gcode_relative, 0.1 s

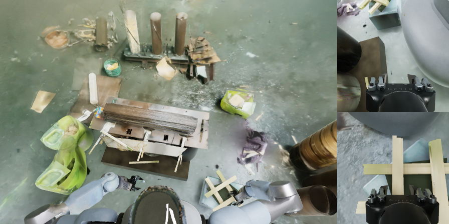R 165 -463 225, -14 23 -96, 86 50 -1, 55. L 245 168 343, 11 -48 -87, -92 29 -27, 56. Camera 31 -25 1736, 49 1 -87, 2 -100 0

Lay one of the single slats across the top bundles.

T1 G91 G1 X-1.0 Y13.4 Z14.9 A0.8 B1.6 C-0.7 S56.5
